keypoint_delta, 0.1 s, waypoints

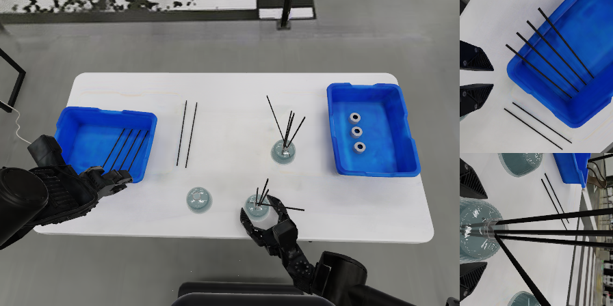R 47 834 192, -42 42 81, 89 0 46, 80. L -293 684 216, 13 92 38, 77 -34 55, 17. Camera 856, -3 92 39, 100 3 0

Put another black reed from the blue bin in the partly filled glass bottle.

R501500500516500509480499491 L443511491504496505505493519
